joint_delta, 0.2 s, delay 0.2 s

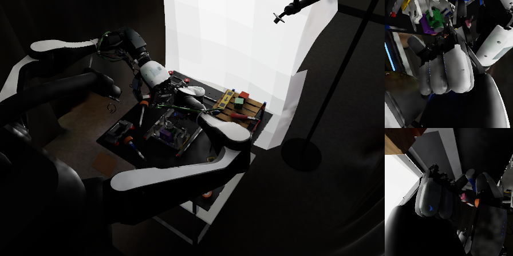R joints -16 -88 72 -63 -35 12, 478 8 44, -20 48 -85, -97 -19 12, 15, tips 37 91 68, 37 51 73, 23 74 6, 39 72 -7, 54 70 -19. L joints 10 -79 109 -68 85 146, 411 131 113, -77 5 -64, -1 -100 -7, 31, tips 36 -102 74, 36 -46 77, 19 -74 13, 34 -73 -1, 49 -73 -14. Camera -164 -429 899, 55 34 -77, 53 -85 0

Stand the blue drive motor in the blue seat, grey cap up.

R515511467496467482485t500500500 L498533458500485496506t500501500i500499500l500500500
